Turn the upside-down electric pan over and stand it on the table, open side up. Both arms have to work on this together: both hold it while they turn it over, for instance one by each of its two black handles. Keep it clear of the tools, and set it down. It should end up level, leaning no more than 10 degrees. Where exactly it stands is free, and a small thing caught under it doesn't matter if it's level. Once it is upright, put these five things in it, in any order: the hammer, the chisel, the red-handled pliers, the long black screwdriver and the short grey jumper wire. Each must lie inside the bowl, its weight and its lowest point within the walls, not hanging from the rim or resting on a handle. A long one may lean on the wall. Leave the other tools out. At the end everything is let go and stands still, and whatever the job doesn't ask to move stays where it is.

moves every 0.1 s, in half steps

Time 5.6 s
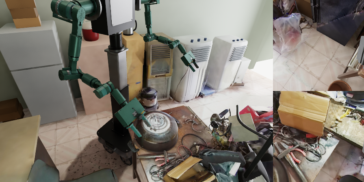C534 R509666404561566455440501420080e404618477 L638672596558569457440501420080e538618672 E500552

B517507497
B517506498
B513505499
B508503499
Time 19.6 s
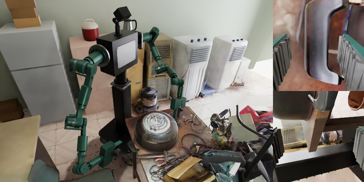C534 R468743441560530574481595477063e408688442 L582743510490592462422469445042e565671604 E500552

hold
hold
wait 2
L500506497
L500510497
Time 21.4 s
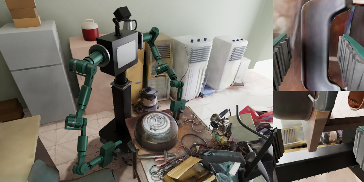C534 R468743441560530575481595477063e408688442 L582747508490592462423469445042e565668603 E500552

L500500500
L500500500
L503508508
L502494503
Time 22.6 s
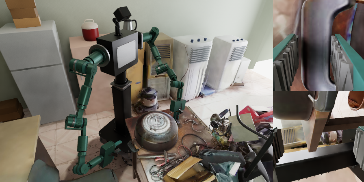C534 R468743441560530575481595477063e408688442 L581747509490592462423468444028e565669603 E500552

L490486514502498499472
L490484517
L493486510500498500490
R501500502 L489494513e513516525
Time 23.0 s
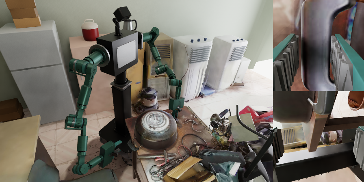C534 R468743441560530575481595477063e408688442 L579745513491593464423471443028e565673607 E500552

R502502503 L484498519500496500490e512520531
L485500523500496500490
R501502502 L484498522500496500490
R502502503 L484498522500496500490
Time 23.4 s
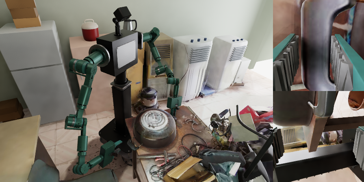C534 R468743441560530575482595477063e408688443 L576745518492593464426471440028e566677613 E500552

R502502503 L482500520498496501490
R501500502 L484500519497496500490
R501500502 L484498519
R502502503 L482500520500496500490e506512523
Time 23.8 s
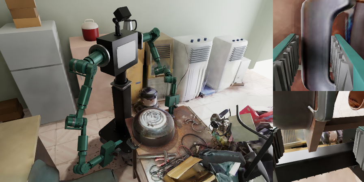C534 R468744442559530575481595477063e408688443 L572744522494593463427470438028e565682619 E500552

R503502505 L482500520e508510521
R503504505502500499500 L484500519500496500490
R503504505 L484502519
R503502505 L482502520500496500490
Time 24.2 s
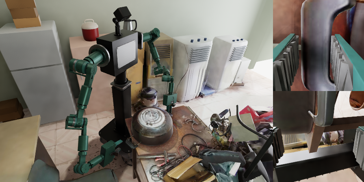C534 R469744443560529575482596478063e409688444 L568744527495593463430470436028e565684623 E500552

R503502505 L481500521
R502504506 L482500520499498498490
R503502505 L484502519499496498490
R503502505 L481502518
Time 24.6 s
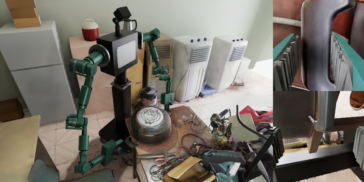C534 R469744444560529575482596477063e409689445 L565744531496593463432470433028e562687627 E500552

R505504507 L482500520500498500490e500510520
R506504508502500499500 L482500520e500508520
R506504508 L484502519500498500490
R505504507 L482502520500496500490
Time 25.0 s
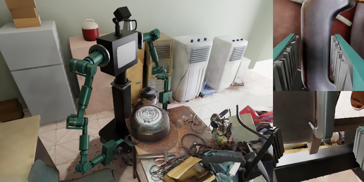C534 R470745445560528575482596478063e409690446 L561744536497593463433470432028e561690632 E500552

R506504508 L481500521
R506504508 L481500518499496498490
R505504507 L483502517
R506504508502500499500 L482502520500496500490
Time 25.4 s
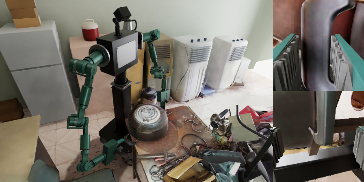C534 R471746447560528575483596478063e410690447 L557744540499593463436470429028e558692636 E500552

R507504510 L482500520
R507504510 L483500517500498500490
R506504508 L484502516498498501490
R506504508 L486502515498498501490
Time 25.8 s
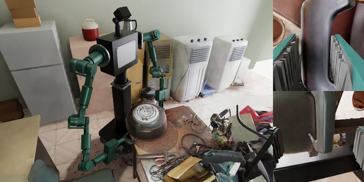C534 R473746449560527575483596479063e410691448 L554745545499593463437470428028e555694640 E500552

R506504508 L487500512500498500490
R505502507 L488500511
R503502505502500499500 L487500509499498498490
R503504505 L490500507
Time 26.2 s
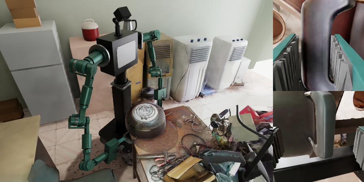C534 R473747450560526575483596480063e410691449 L551744547500593462438470427028e553695642 E500552

R503502505 L493500507500498500490e503502508
R503502505 L493500507
R503502505 L495500506
R502502503 L493500505498498501490
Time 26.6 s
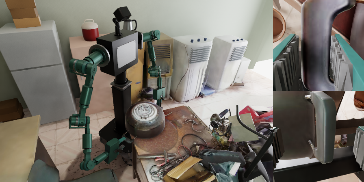C534 R474747451560526575484597480063e411692450 L550744549500593463439471426028e553695643 E500552

L496500501
L496504501
R503502500 L496506501
L498506501
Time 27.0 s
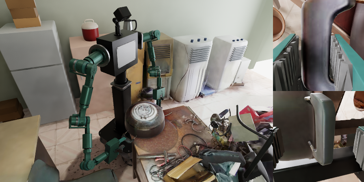C534 R474747451560526575484597479063e411692450 L549745549500593462440470426028e553695644 E500552

R501502502 L498506501
R502502503 L497508502
R502502503 L497508502
L497506502
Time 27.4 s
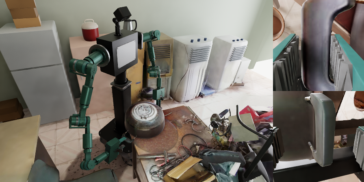C534 R475747452560526575484597480063e411692450 L549746550500592462440469426028e552696645 E500552

R502502503 L498508501500498500490
R502502503 L498508501
L497504500
L498504501
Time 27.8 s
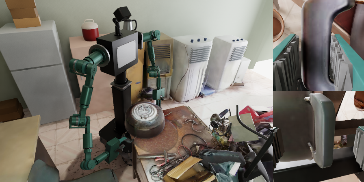C534 R475747452560526575484597479063e411692451 L549746549501592461440469426028e552696646 E500552

hold
hold
hold
R505504511
R508506519
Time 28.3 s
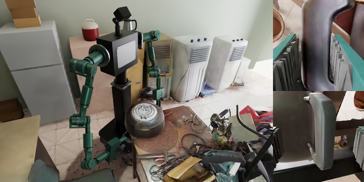C534 R476748454560526575484597479063e411693452 L549746549501592461440469426028e552696646 E500552

R510508520
R508508519
R507506517
R508504514
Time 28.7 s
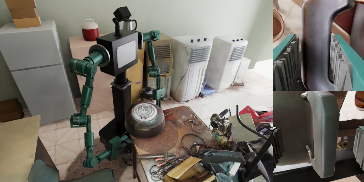C534 R477749457560526575484597479063e411694455 L549746549501592461440469426028e552696646 E500552

R505504511
R504504509
R505504511
R505504511
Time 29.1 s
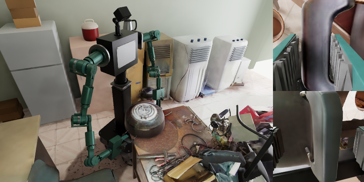C534 R478750459560526575484597479063e411695457 L549746549501592461440469426028e552696646 E500552

R504504509
R503504508
R503504508
R503502508
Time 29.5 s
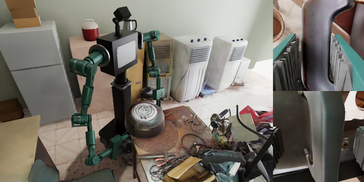C534 R479750461560526575484597479063e411695459 L549746549501592461440469426028e552696646 E500552

R503502508
R506504508
R506504508
R503502508
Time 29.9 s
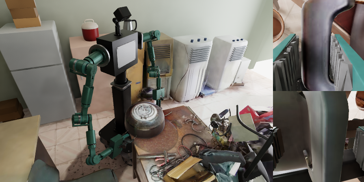C534 R480751463560526575484597480063e412696460 L549746549501592461440469426028e552696646 E500552

R503502508
R503504508
R503504508
R502502503
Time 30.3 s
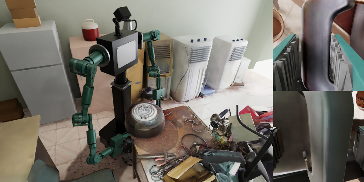C534 R481751464560526575484597480063e412696461 L549746549501592461440469426028e552696646 E500552

hold
hold
hold
R500500500502500499460
R500500500502500499460
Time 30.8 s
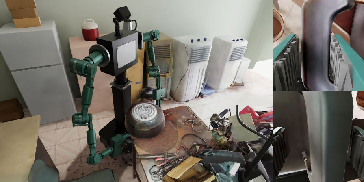C534 R480752465561526575483597480047e412696461 L549746549501592461440469426028e552696646 E500552

R500500500500500500460
R500502500500500500460
R500502500500500500470
R501500502501500502474
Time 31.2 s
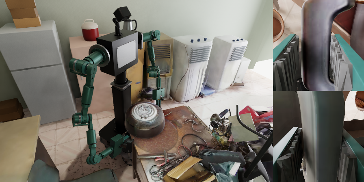C534 R480752464560526575485596478026e412696461 L549747549501592461440469426028e552696646 E500552

R501500502503500500474
R500500500503500500474
hold
hold
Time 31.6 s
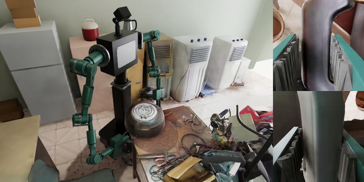C534 R480752464560526575485597479026e412696461 L549747549501592461440469426028e552696646 E500552

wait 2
L500500500500500500529
L500500500500500500529
L500502500500502497524
L502502499500502497512
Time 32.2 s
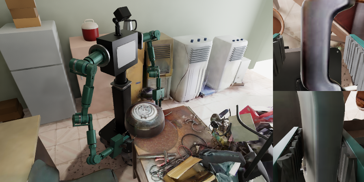C534 R480752464560526575485597479026e412696461 L548747549501592461441469426055e552696646 E500552

hold
hold
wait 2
L500500500491502511500
L499502498482502523500
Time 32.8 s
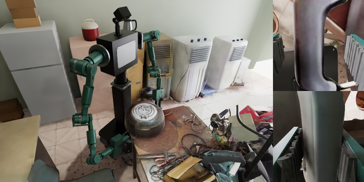C534 R480752464560526575485597479026e412696461 L547747549495590457441462428056e553696649 E500552

L500504500480502527500
L501504502480504527500
L503504500480504527500
L502504499479504525500
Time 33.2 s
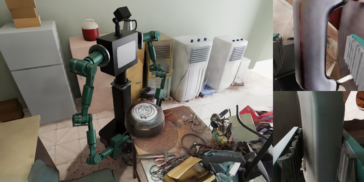C534 R480752464560526575485597479026e412696461 L547747549476579444448440438056e557696660 E500552

L500504500480504524500
L499504498480504527500
L500504497479504525500
L500504497479504525500
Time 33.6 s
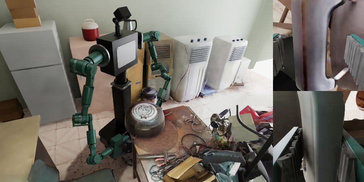C534 R480752464560526575485597479026e412696461 L547748548460563434459423452056e561695666 E500552

L498504497479504525500
L499502496479504525500
L498500494479506525500
L497500492479506525500
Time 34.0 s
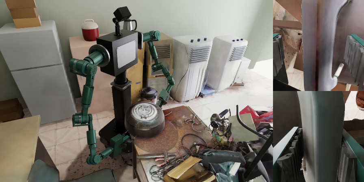C534 R480752464560526575485597479026e412696461 L547749548447543427472410467056e563695665 E500552

L494500492477506526500
L494496492477506526500
L497498495488502514500
L500498497
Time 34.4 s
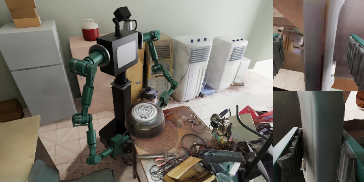C534 R480752464560526575485597479026e412696461 L546749547440527425483404479056e562695657 E500552

hold
hold
hold
L500500500500500500460
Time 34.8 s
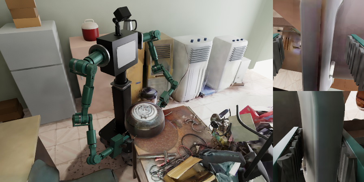C534 R480752464560526575485597479026e412696461 L546749547440527425483404480051e562695657 E500552

L500500500500500500460
L500500500500500500460
L500502500500500500465
L500502500501500502476
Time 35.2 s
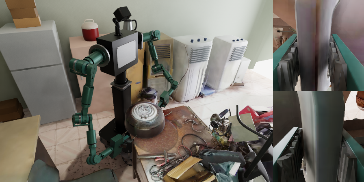C534 R480752464560526576485597479026e412696461 L546748546439526425482403481023e562695657 E500552

L500500500501500502478
L500500500501500502478
L500502500501500502478
hold
hold
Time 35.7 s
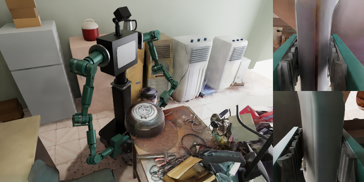C534 R480752464560526576484597480026e412696461 L546748546439526425483403481023e562695657 E500552

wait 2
R500490500 L500490500
R500476500 L500476500
R498472501 L500472500
R500480500 L500480500
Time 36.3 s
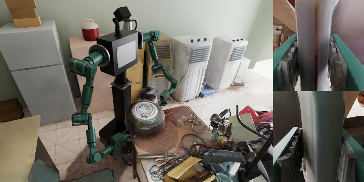C534 R480748465560526576481596482026e410697463 L546745547440527425485404478023e563695660 E500552

R500480500501500502490 L500480500501500502490
R498474501505500507490 L500474500506500508490
R501472502506498508490 L500470500507502510490
R500472500507498507490 L498470501506502508490
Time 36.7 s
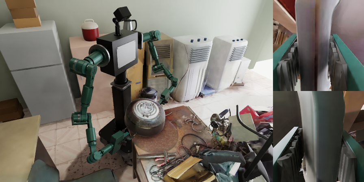C534 R480743465558526577473596487026e409697464 L546740547438527426492405471023e564695661 E500552

R500474500506498505490 L500472500505500507490
R501474502507498507490 L500472500506502508490
R501472502507498507490 L502472499507502510490
R501472502506498508490 L502470499504500509490
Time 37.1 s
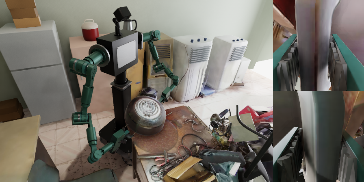C534 R480737465555526579465593495026e410697464 L546735547436527428501407464023e567694662 E500552

R503472500507498507490 L501470502504500509490
R503478500505498504490 L500476500505502507490
R505478504503498505490 L506478501505502507490
R509476506507498507490 L510474503506502508490
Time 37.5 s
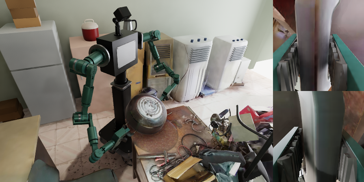C534 R481732466553525581456590501026e411697464 L547730547434526429510410458023e569693662 E500552

R509476506507498507490 L511472502507502510490
R509474506507498507490 L511472502505502511490
R506482505504498502490 L508478501502502506490
R509484506504498502490 L511480502501502504490
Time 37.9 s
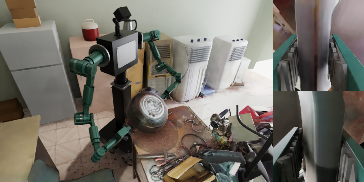C534 R483728467551523583448585508026e414697464 L549725548432525431517415451023e573691662 E500552

R510480507506500505490 L515476504505502507490
R513478508506500505490 L517474503506504508490
R514478510506498505490 L517474503504504509490
R511482509505498504490 L514478502503502508490
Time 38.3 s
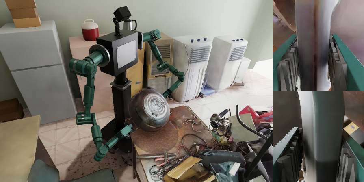C534 R486723468550522584441579514026e417697465 L553721549429524434524420445023e577689660 E500552

R510482507505500504490 L515480504503502508490
R511482509505500504490 L518478504505504507490
R514482510505498504490 L518476504505504507490
R514480510508498504490 L520476503503502508490
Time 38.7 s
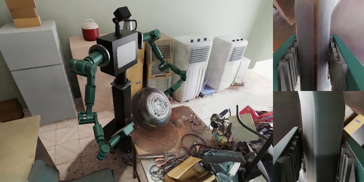C534 R489720470549520585435573521026e420697466 L557717550427523436531427439023e580687659 E500552

R514482510507500503490 L517480503503502508490
R513484511505500504490 L517480503503504508490
R513484511506500505490 L520478503505504507490
R513482511508500504490 L520476503506502508490
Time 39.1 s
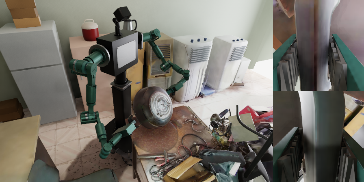C534 R492716472549517586429565527026e423697468 L561713551424521438537436433023e584685656 E500552

R514482510509500506490 L520476503504502509490
R510488507 L514484502501504504490
R509486509507498503490 L514482502502504506490
R510482510510500507490 L517478503507504510490
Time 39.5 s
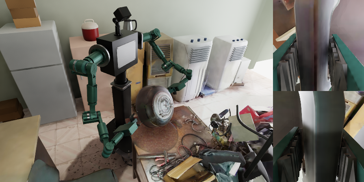C534 R494713474548515586424556533026e426697469 L564710552422519441542445427023e587683654 E500552

R511482512510500507490 L518476502507504510490
R509486509508500504490 L513480501503502508490
R505484507512500506490 L510478500505502511490
R501478509518500512490 L510472500512504516490
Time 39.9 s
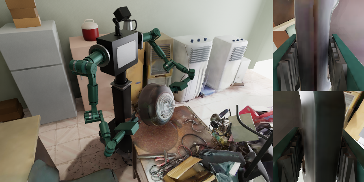C534 R496710476548510587418541540026e429697471 L567706552419517443547460421023e590680651 E500552

R502482506512500506490 L509478499508504511490
R496484505513498508490 L505478497509502513490
R493482505520500515490 L501474494516502518490
R493484505522500516490 L501476494517502520490
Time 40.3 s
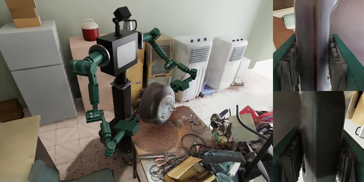C534 R496707476548504588414521546026e431697472 L569702552417513446551481416023e592678647 E500552

R492486506523500515490 L504478495518502522490
R493488505523500515490e491504504 L504480495518502522490
R493488505523500515490e488504504 L503482493517502520490
R492490506523502515490 L503484493517502520490
